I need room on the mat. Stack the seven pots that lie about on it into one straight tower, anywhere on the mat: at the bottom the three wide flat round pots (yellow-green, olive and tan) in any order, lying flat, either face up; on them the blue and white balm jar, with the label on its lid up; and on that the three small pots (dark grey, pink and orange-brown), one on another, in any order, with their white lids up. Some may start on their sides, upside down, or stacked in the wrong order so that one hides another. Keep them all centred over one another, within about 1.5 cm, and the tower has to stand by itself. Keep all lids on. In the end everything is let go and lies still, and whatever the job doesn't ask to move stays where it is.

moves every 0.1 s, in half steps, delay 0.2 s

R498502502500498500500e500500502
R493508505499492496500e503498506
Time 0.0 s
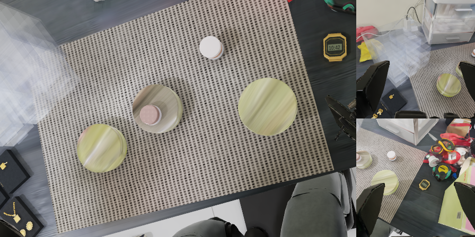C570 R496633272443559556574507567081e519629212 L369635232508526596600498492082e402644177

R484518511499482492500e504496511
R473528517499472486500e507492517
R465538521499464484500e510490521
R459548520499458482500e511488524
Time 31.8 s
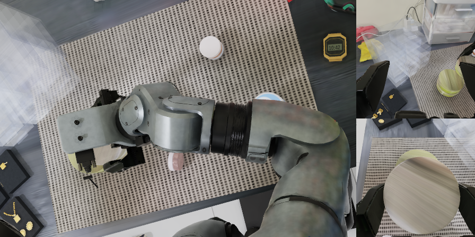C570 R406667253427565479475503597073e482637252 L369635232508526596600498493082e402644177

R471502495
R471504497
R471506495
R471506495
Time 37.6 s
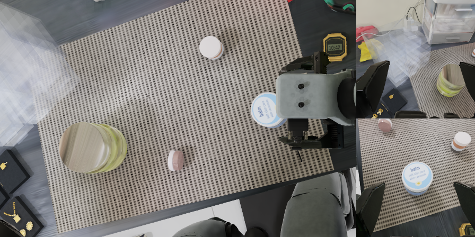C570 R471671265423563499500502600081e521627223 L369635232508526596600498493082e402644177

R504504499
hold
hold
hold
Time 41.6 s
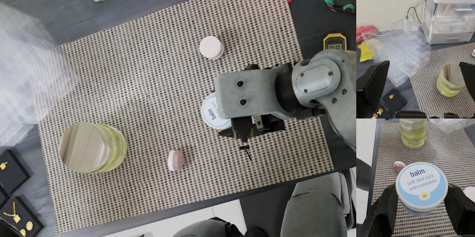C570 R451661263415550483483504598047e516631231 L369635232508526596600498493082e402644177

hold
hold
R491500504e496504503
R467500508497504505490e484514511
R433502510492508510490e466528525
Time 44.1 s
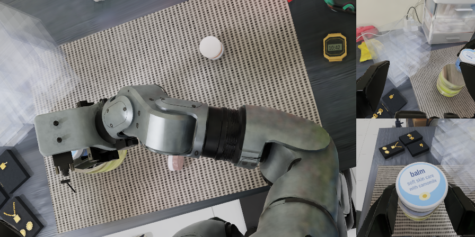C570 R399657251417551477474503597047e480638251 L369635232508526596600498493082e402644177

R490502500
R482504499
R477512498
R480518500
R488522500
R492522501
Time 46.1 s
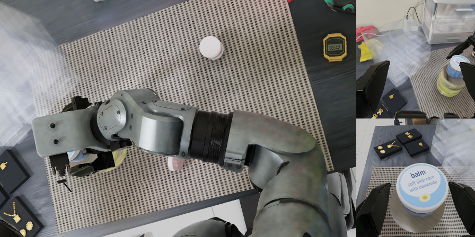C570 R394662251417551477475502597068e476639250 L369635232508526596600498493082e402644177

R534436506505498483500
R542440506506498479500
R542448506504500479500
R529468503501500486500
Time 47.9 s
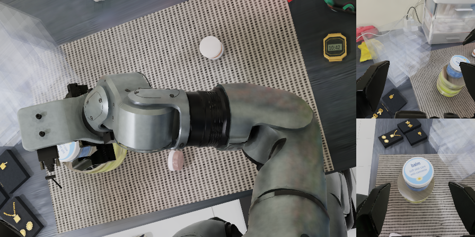C570 R404652255426565480477504597068e478633256 L369635232508526596600498493082e402644177

R697620663502568477500e613512451
R704602625507554474500e599502451
R652566575508534478500e565496466
R576528539506516489500e528496485
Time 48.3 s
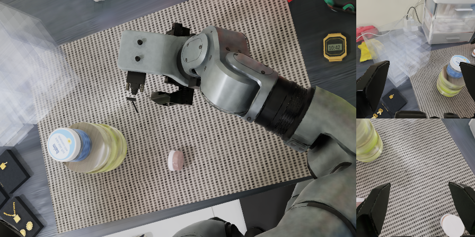C570 R432671281432573505516508598068e495636250 L369635232508526596600498493082e402644177

R525510516503504495500
R511506506
R511508504
R509506502
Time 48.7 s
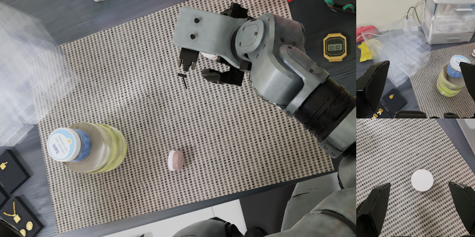C570 R445676288437576514526503597068e502636247 L369635232508526596600498493082e402644177

R511508504
R507506503
R504504501
hold
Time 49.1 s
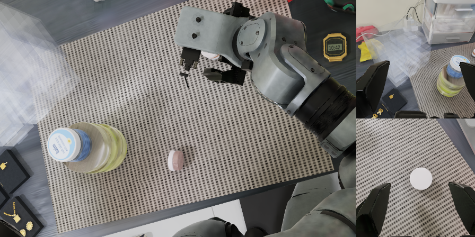C570 R445677289438577514526503597068e502635247 L369635232508526596600498493082e402644177

hold
hold
R496510503500500500485
R491518504500500500485
R485524505500500500491
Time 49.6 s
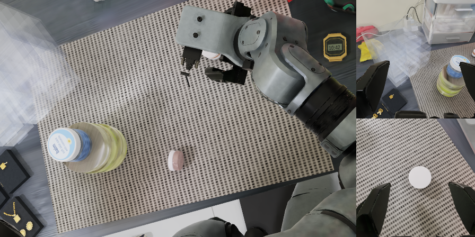C570 R446677289438577515526503596065e502636247 L369635232508527596600498493082e402644177

R481522506
R483520505
R484518503
R486516503
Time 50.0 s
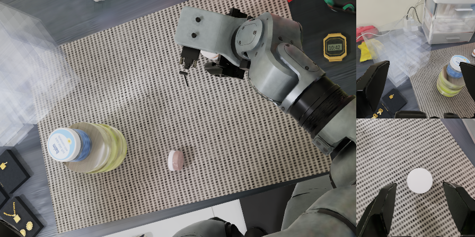C570 R444681290438577515527503596054e499637247 L369635232508527596600498493082e402644177

R488512502
R490506500500500502468
R492502499500498502468
R492498499500498502481
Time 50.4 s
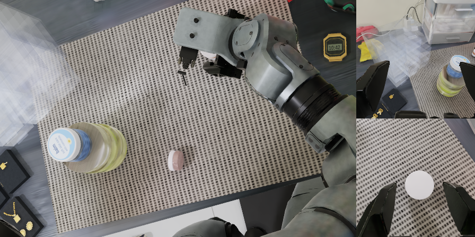C570 R443684290438577515527503596047e497637247 L369635232508527596600498493082e402644177

R493500497500498500494
R495500497500500500494
R495500497500498500494
R495484497500494500504
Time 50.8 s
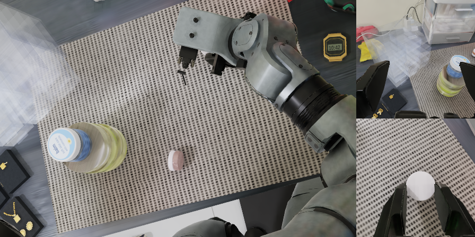C570 R442684290438577515527503596028e497637248 L369635232508527596600498493082e402644177

R495468497500490500500
R495448497500476502500
R493434495501462504500
R493432493501456504500
R492434491499456504500
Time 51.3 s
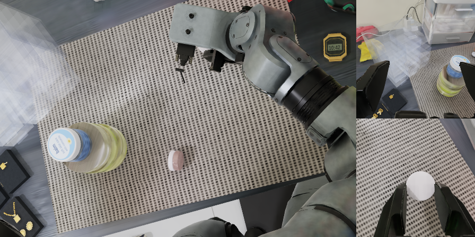C570 R443679291438578510519503598028e498635250 L369635232508527596600498493082e402644177

R493458493498472502500
R499482496498488500500
hold
R502496502
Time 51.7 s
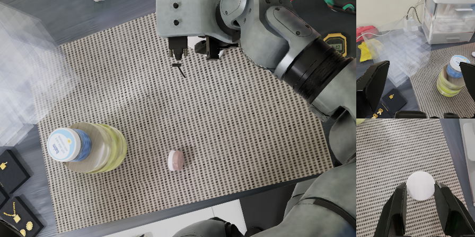C570 R442669290436577496497502600028e500629255 L369635232508527596600498493082e402644177

R500496502
R501496504
R500496502
R500496502
hold
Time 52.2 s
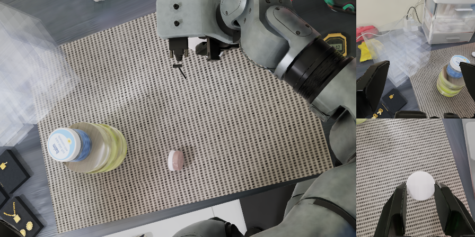C570 R442669289437577495496503600028e500629255 L369635232508527596600498493082e402644177

hold
R484492499499498504500e493500505
R442472484498488509500e473496517
R393448459496476511500e445490533
R360432424494464509500e420480541
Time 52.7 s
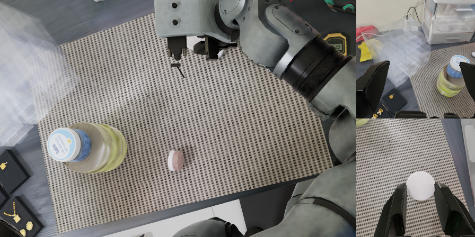C570 R440667289435576495495503600028e498628256 L369635232508527596600498493082e402644177

R352422391495454505500e406470540
R370426372497450496500e401460535
R404444369502452489500e407456523
R440464385505460485500e425460514
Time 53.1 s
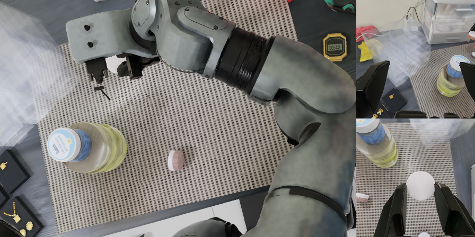C570 R415653277433571479473503596028e485624263 L369635232508527596600498493082e402644177

R469484420506472487500e450472505
R488498459502486491500e476488500
R497502484501496496500
R499500492
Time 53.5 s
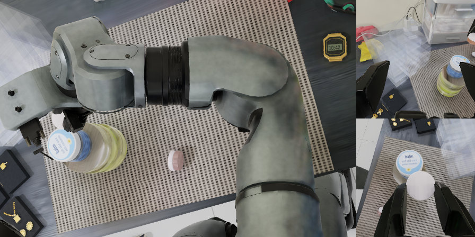C570 R404646260444576467452503588028e472618266 L369635232508527596600498493082e402644177

R497500493
R497498493
R497498494
R497500496
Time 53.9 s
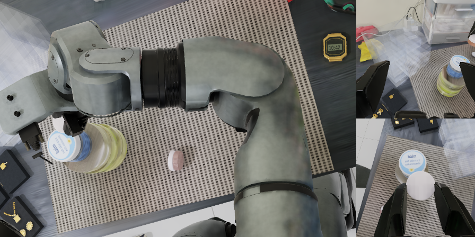C570 R405646259446577467452504588028e472617266 L368635232508527596600498493082e402644177

hold
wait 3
R491500494
R483502485
R478504482
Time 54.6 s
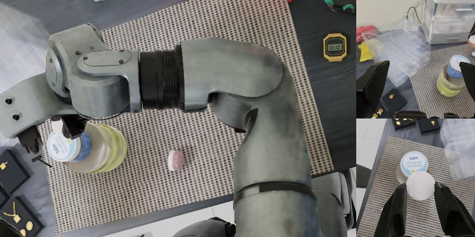C570 R404646258446577466451503587028e471617266 L368635232508527596600498493082e402644177

R479508488
R480510490
R480514493
R483520495
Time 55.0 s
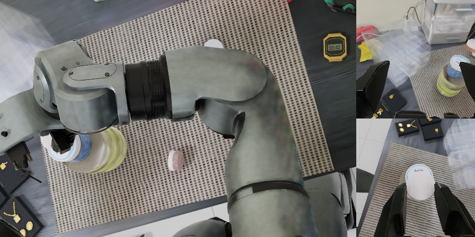C570 R400646253446576465449503586028e467618264 L368635232508527596600498493082e402644177

R486526499
R492530501
R496530503
R499526504
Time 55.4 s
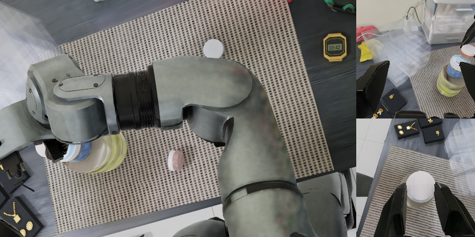C570 R397648251446577466450503586028e464619263 L368635232508527596600498493082e402644177

R499522504
R501518506
R501516506
R501512504498502498526
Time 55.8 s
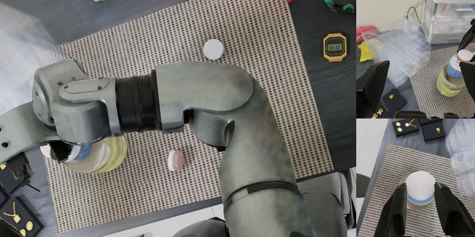C570 R396652251445577466450502587028e464621262 L368635232508527596600498493082e402644177

R501510506500502498526
R503508504500502498516
R503506504
R503506504
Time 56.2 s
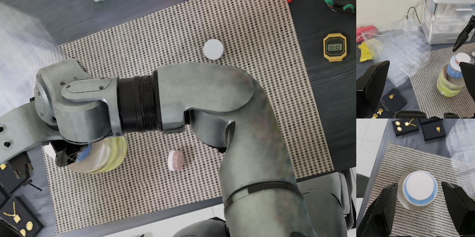C570 R396653251445577466450502586052e464621262 L368635232508527596600498493082e402644177

R503506504
R503504504
R505492505
R509478506
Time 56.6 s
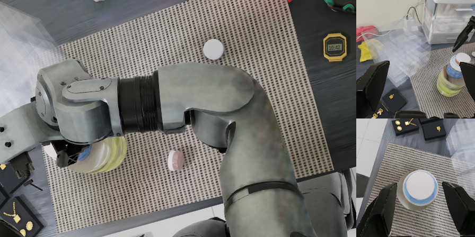C570 R396653251446577466450503587052e465621262 L368635232508527596600498493082e402644177

R521462512
R529450513
R521462504
R507476495
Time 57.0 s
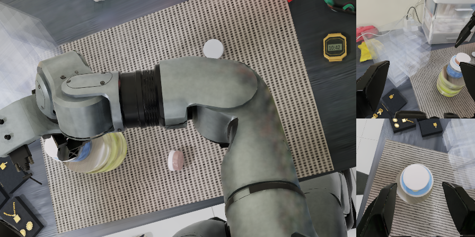C570 R399650254446578468452503588052e466620263 L368635232508527596600498493082e402644177

R499488492
R499490494
R499490494
R499490494
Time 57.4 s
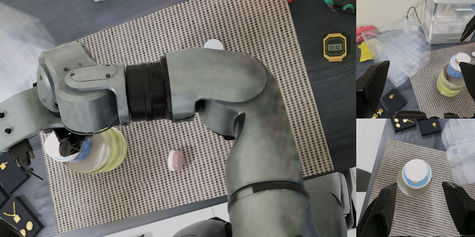C570 R401648255446578468452503588052e467618264 L368635232508527596600498493082e402644177

R499494496
hold
hold
hold
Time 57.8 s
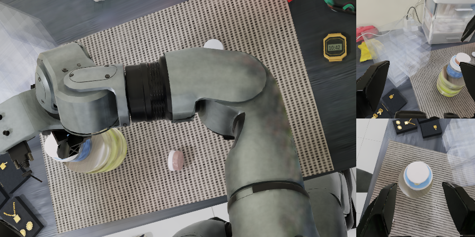C570 R401647254446577467451503587052e468618264 L368635232508527596600498493082e402644177

hold
R503504514498504502500e506504501
R512518544496516503500e524516500
R532542584497530505500e546534494
R561570623498544502500e567546488
R598596643503552495500e581550479
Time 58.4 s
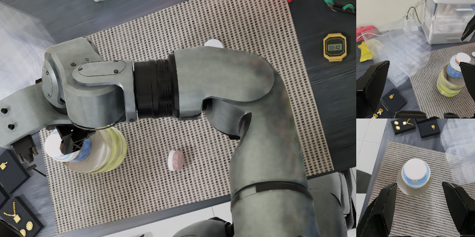C570 R402648257443576468455504589052e471620264 L368635232508527596600498493082e402644177

R633612634506550487500e586546470
R657620613508546478500e584540462
R666612583509536474500e576530461
R648592554507526474500e561520464
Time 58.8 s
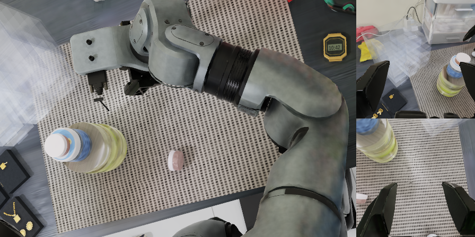C570 R421666280440578486485506599052e485629260 L368635232508527596600498493082e402644177

R605560529505514481500e540510476
R551528513502506489500e518504488
R521512504
R512510500
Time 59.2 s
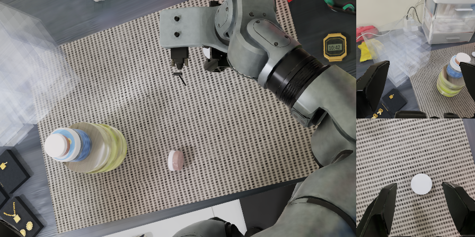C570 R443680289449586497500503600052e495632255 L368635232508527596600498493082e402644177

R510510498
R510510498
R510510498
R508508499
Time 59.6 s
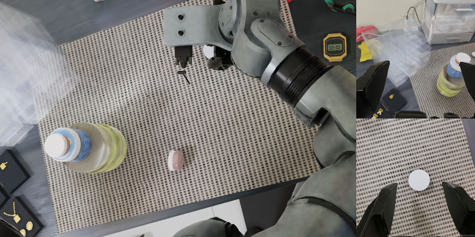C570 R444681290449586498500503600052e495632254 L368635232508527596600498493082e402644177

R506506499
R504504497
hold
hold
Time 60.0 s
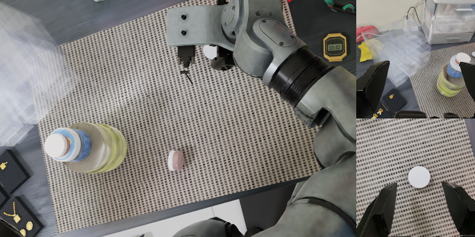C570 R445681290450586498501503600052e495632254 L368635232508527596600498493082e402644177

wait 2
R494508501
R490516502
R488524502
R487522505
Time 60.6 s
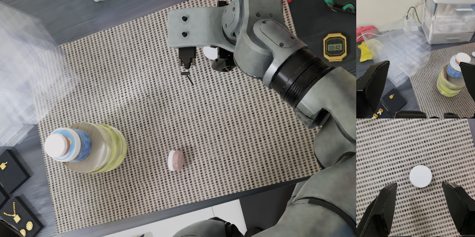C570 R445682289450587497501504600052e495633254 L368635232508527596600498493082e402644177

R486520503
R488516502
R488512502
R488510502
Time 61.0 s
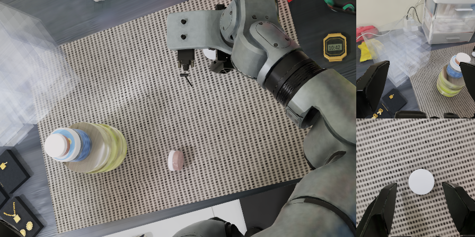C570 R444686289450587497501504600052e493634254 L368635232508527596600498493082e402644177

R492506501502500502467
R494502501500500500467
R494500501500500502480
R496500501500500500492
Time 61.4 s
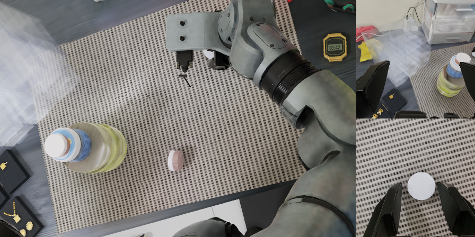C570 R443688289451587498501503600034e491634254 L368635232508527596600498493082e402644177

R496500499500498500492
R496500499500498500492
R489486494
R484474489500496502490
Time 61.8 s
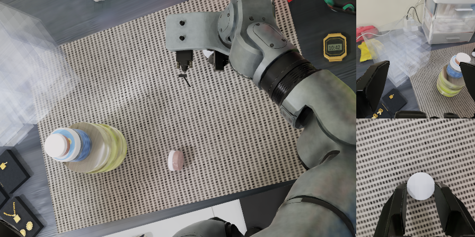C570 R442688289451587498501503600029e491634254 L368635232508527596600498493082e402644177

R465446474500486502490
R452428462500478502490
R445416453502472500490
R442412450502470500490
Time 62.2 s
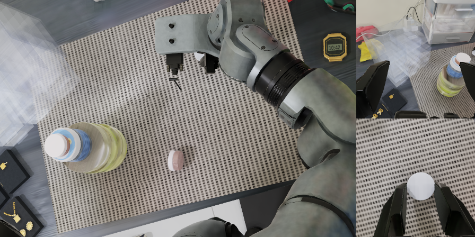C570 R439683287450587495497504600028e491633255 L368635232508527596600498493082e402644177

R441412446500470500490
R441414446500470500490
R438416442498470500490
R438416442498470500490
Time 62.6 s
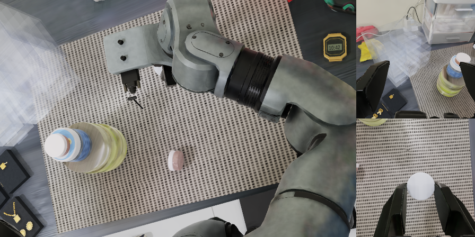C570 R429667279452587488480503598028e487629260 L368635232508527596600498493082e402644177

R442418442498472500490
R442418442498472498490
R450430448498474498490e449436522
R457440457496478499490e458436516
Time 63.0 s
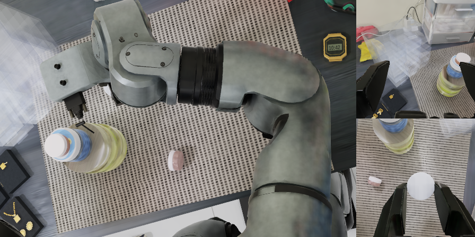C570 R417652270455587480462501592028e478621265 L368635232508527596600498493082e402644177

R481470475493490497490
R492490489494498499490
hold
hold
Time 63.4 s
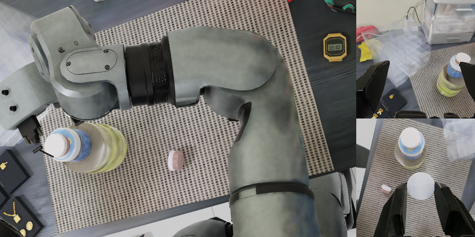C570 R411642263458587473450502586028e471612268 L368635232508527596600498493082e402644177

hold
hold
hold
hold
hold
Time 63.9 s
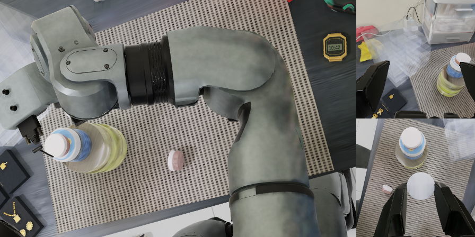C570 R411643263459587473450503587028e470612268 L368635232508527596600498493082e402644177

hold
hold
hold
hold
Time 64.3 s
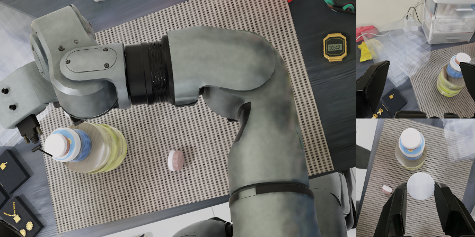C570 R411642263458587473450503587028e470612267 L368635232508527596600498493082e402644177

R490500492
R483502485
R486502488
R488504490
R483504487
R488504490e487488498
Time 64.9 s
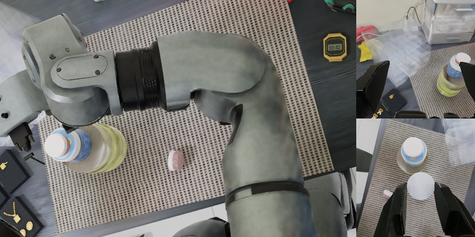C570 R408642261458586472450503586028e468612267 L368635232508527596600498493082e402644177

R486506492e487488498
R485508484
R488508488
R490508490
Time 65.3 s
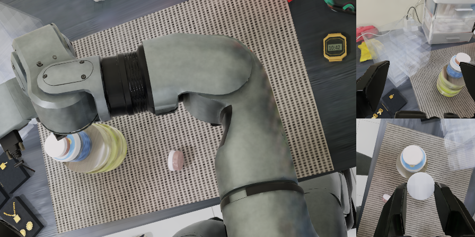C570 R405642258457586473450502587028e465611266 L368635232508527596600498493082e402644177

R485508486
R488506490
R488508492
R484512491
